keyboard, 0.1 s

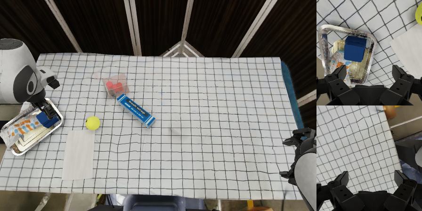R 373 542 49, 0 100 0, -34 0 -94, 85. L -474 699 251, -20 94 -26, 82 2 -57, 85. Camera 849, 0 93 37, 100 0 0

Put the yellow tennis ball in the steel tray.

L> d14 s1 i1 q2 l1
